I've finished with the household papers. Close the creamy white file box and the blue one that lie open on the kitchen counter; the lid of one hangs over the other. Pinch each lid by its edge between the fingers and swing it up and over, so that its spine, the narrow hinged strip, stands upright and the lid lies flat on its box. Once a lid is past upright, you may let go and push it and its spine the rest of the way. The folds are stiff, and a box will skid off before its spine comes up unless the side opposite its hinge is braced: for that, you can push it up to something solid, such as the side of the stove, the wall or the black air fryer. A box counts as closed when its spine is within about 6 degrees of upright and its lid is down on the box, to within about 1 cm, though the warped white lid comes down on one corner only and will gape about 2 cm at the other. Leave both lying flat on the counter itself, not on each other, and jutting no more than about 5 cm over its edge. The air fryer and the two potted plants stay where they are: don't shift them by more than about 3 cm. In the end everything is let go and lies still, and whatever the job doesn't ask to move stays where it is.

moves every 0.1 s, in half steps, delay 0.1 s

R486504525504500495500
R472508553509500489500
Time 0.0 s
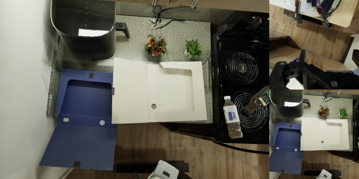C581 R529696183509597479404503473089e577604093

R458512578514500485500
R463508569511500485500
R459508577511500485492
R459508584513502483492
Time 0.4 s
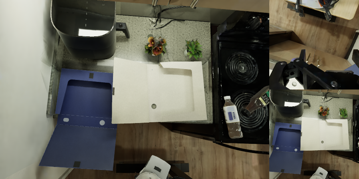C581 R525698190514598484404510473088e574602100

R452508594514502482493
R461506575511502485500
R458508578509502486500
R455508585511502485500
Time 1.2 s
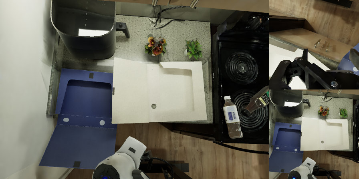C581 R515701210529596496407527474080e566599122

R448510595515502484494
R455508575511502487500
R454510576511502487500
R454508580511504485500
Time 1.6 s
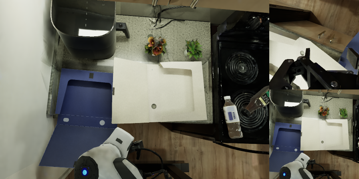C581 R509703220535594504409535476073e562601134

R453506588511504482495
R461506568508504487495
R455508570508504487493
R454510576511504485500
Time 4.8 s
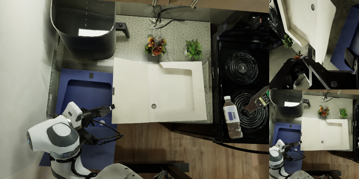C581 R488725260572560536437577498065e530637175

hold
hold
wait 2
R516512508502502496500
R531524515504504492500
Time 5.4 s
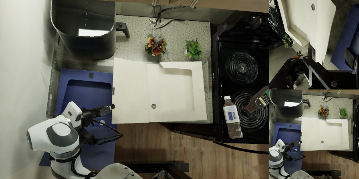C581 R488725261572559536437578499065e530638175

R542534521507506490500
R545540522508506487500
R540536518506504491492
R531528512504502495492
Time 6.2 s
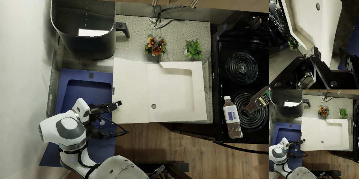C581 R497732265578552535443582505041e530642178

R502502499498498501465
R502502499498498501474
R502502499498498501483
R502502499498498501493
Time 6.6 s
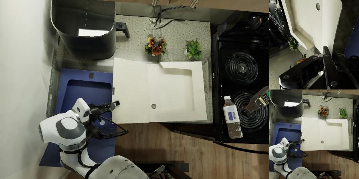C581 R497732265578552535443582505005e530642178

hold
hold
hold
hold
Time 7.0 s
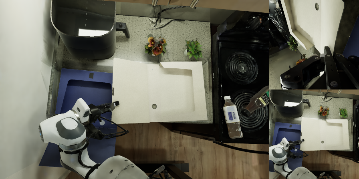C581 R497733265578553535443582504003e530642178

R503496500
R503496500
R502496499
R527476500500500517498
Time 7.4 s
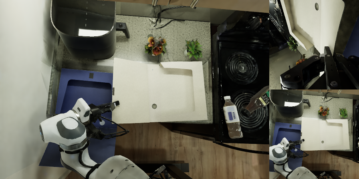C581 R497733265577553535442582504003e531641178

R553456501499502533498
R579438500500504547498
R597426494500506554498
R603430485500506554498
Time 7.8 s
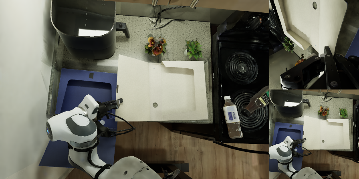C581 R503728268569564535431572503003e539631176

R601440476500506552498
R578458471500504537498
R574466469499502536498
R570468471500502537498
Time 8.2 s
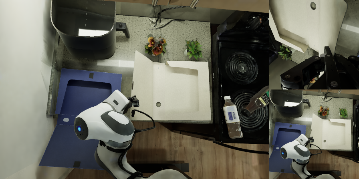C581 R517719269551579534415553506003e556614166

R558472478499502536498
R570472481500502537498
R575474485499502540498
R567480486497502534498
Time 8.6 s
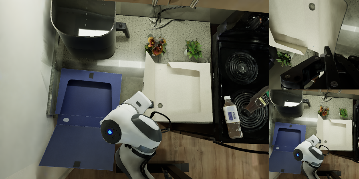C581 R527715268536587534407536506003e564607156

R575484488499504536498
R578488488500504537498
R567490491500502534498
R575494490500502537498
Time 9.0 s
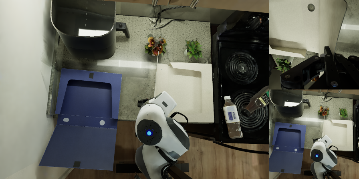C581 R538712267519592534402518508003e569603147

R579496490500502537498
R567498493499502533498
R573504492500502534498
R576510492500500537498
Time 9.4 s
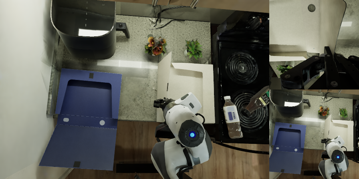C581 R550711267502594535400499509003e571601141

R567512493499500533498
R571516493500500534498
R572516494500500537497
R564516496499498533497
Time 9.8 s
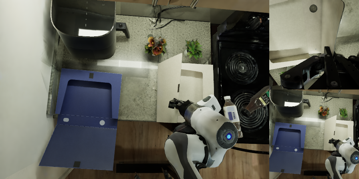C581 R561713266485592536403480511003e573600139

R569518497499498536497
R574518500499496540497
R562512507500496534497
R568516512501496539497
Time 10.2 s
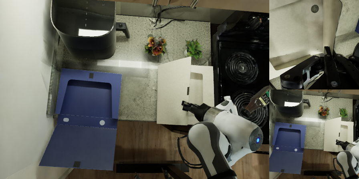C581 R572715263469588536408462512004e576600139

R573520519503496542497
R556516526502496533496
R566518529503496535497
R572516532504496536497
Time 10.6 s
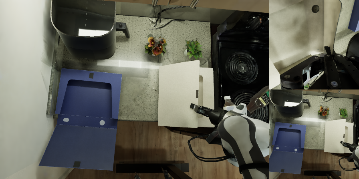C581 R581717260453580537417445512004e580601142

R565514532502496530496
R573510533504496529497
R577508535504496526496
R583502533504496522496
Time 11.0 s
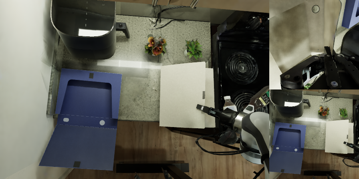C581 R589718259440571537427432511004e584603148

R591500533504496519496
R591494533504498509496
R589492534
R572492534
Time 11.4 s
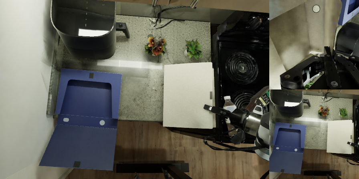C581 R598718259432563537435424511004e589605153

R565490535503498493496
R555488534501496494496
R548490532502496496496
R542494531
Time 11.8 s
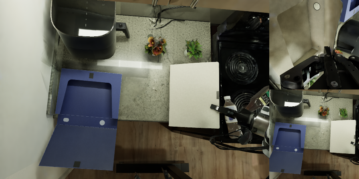C581 R604716259433564538435425510004e591606154

R541496529
R540498528
R541498529
R543496528
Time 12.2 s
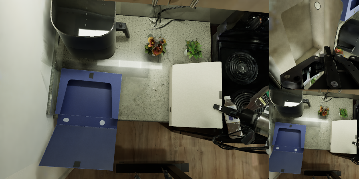C581 R607716259433564539435425510004e592606154

R540496528
R538498529
R536500529499496496496
R533502528499496496496
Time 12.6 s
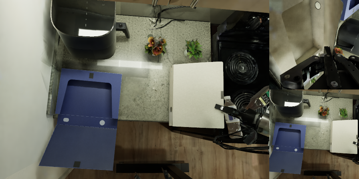C581 R608715259432563539436424510004e592607154

R533504528498496494496
R531504529498496494496
R531504529498496494496
R531504529498496494496
R531504529498496494496
R531504529498496494519
R531504529499496496519
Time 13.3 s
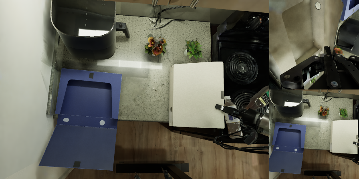C581 R608715259432563538435424510004e593607155

R531504529499496496518
R517502527500498497509
R502498523
R495492516
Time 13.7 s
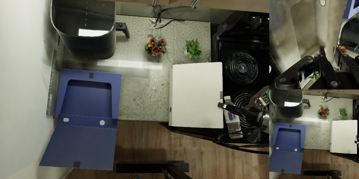C581 R613716262434565538433426510023e594608157

R489490508
R487490502
R489492498
R492494496
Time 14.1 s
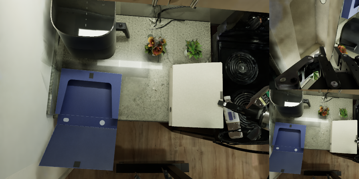C581 R613716264434565537433426509022e594609158

R495494496
R525476494498502497500
R552458494497504492500
R551436492493506480490
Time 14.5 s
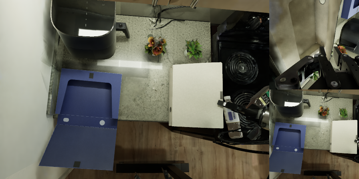C581 R614715264434565537433427509022e594609158

R541420492492510471490
R498430494489512461480
R462446498489514454488
R433492497490514455489
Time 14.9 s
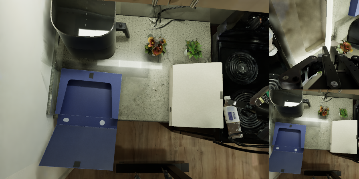C581 R619706264445576535424437516006e591606153

R420532489491512460500
R437550481492510469500
R449568478493510470500
R456574480492510469500
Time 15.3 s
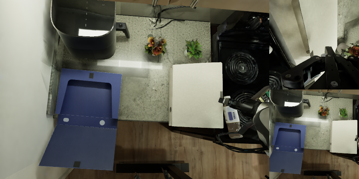C581 R608707265462587532414454522000e584602146

R464564481494510472500
R480570482496508474500
R503578483496508474500
R518580484497508475500
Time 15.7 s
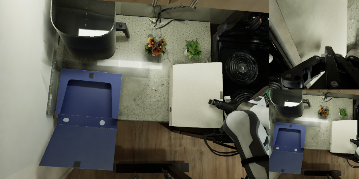C581 R602717264475592530410467527000e582602147

R526590488498506480500
R529598492497506482500
R525588494498504487500
R524586495497502490500
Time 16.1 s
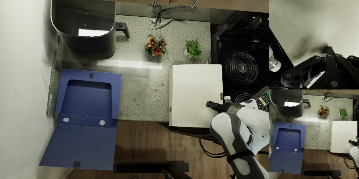C581 R605729263484594529408475531000e582604152

R519578496500500493500
R516568498
R513554501
R513546501
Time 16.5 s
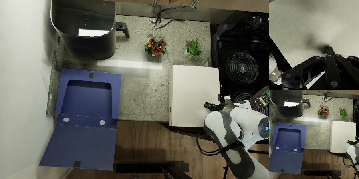C581 R607739262487595527408478533000e583607158

R511538502
R512534503
R512528503
R512526503
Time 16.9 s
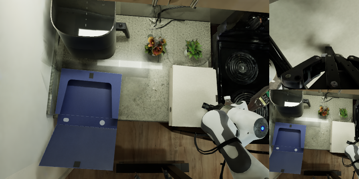C581 R607744262487595527408479533000e583608161

R511526505
R511530505
R512536503
R511536502
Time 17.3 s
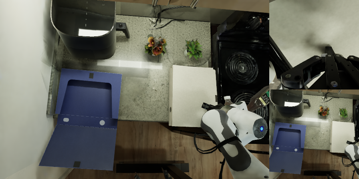C581 R607744262487595528408478533000e584609162

R510536500
R512536499
R512536499
R512536499
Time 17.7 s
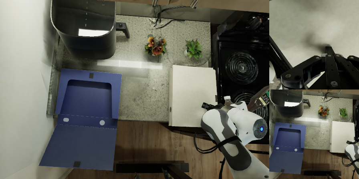C581 R607744263487595529408478532000e584609161

R512536499
R510536497
R510536497
R510536497
R497490500497500507500
R484444499495502514500
R459408488492506526514
R442376475492508533500
R430394455493508535510
R425426438492508533500
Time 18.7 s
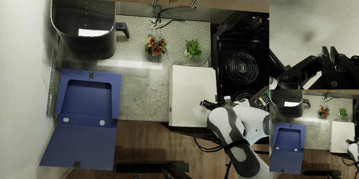C581 R600734263476594525412468536013e583606157

R420460427492508533500
R441486436493508525500
R439498436493508525509
R430500435494508526509
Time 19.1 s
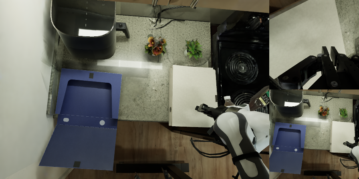C581 R591727256464590523419457540013e581603148

R418498431494508529507
R433496442496506522500
R432494441498506524509
R430492437497506527509
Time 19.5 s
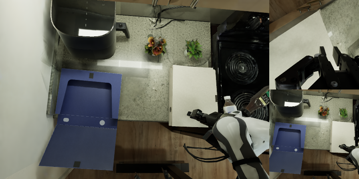C581 R581728249453586520426450545021e580602145

R421494432497508530510
R438494441499506523500
R435494441499506523509
R431492439500506524509
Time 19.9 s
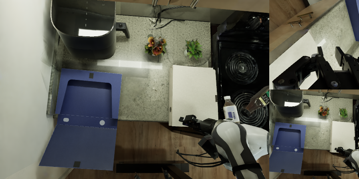C581 R571728242443580519435443550031e579601141

R422492433498506528509
R437494444501504522500
R436494443501504522509
R432494441500506524509
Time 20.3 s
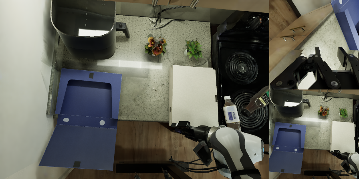C581 R561728235434573518444437554040e578600138

R423494435498508528507
R440494445501506522500
R440494445501508522509
R434492444500508524509
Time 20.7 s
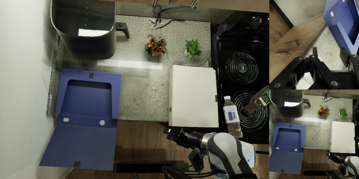C581 R551728228426565517454433558049e577600136

R425492438500510527508
R441494446500508520500
R440496445500508520510
R436494445499508523510
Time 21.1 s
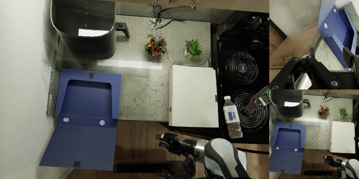C581 R541727221419556518465430562058e577599134

R427492440500510527509
R444496450501508522500
R442500451500508520506
R438500451501510522506
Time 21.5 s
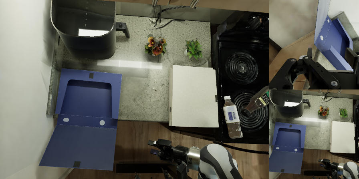C581 R531727214413546518476428565067e576599133

R425502448500510524506
R441506456500508517500
R439516460499508518500
R434522467499510518500
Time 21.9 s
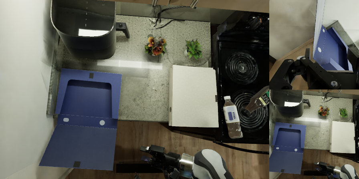C581 R520727207409536520486427567073e575599134

R427528467498510521500
R440530472497508517500
R448532476498506514500
R457530485498506511500
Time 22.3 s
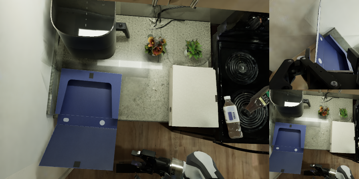C581 R510728203406526522496428569073e573600140

R460528489500508510500
R464526491500506507500
R469524495502506506500
R476522498502506503500
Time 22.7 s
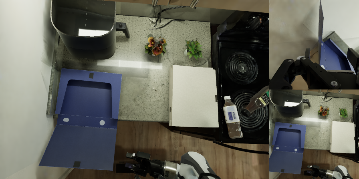C581 R504730200405521523502429571073e571602147

R480520500502506503500
R483520500
R483518500501504502500
R483518500
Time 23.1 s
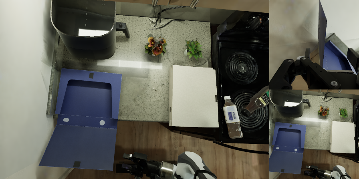C581 R500731199405518524505430571073e570604151

R487516502
R491516501
R497514502504504499500
R500512503504506499500
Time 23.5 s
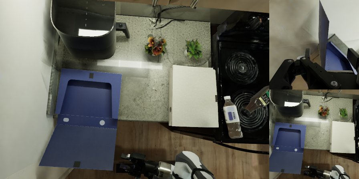C581 R498732199404517523506431572073e569605153

R502512503503506498500
R502512503505506496500
R501510502
R502506499
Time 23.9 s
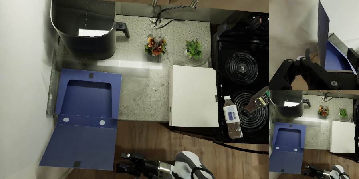C581 R498733199405516526507430571073e569605155

R500504497
R502502496
hold
R502500496
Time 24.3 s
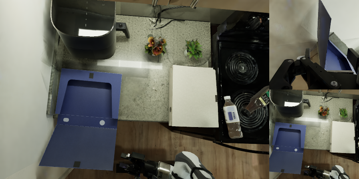C581 R498734199405516526507429570073e569606155

hold
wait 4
R477502506
R453504514499498498500
R434506518
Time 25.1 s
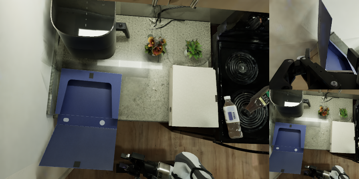C581 R497734199405517527507429570073e568606155

R422508522
R430510523
R442516522
R464518521494500502460
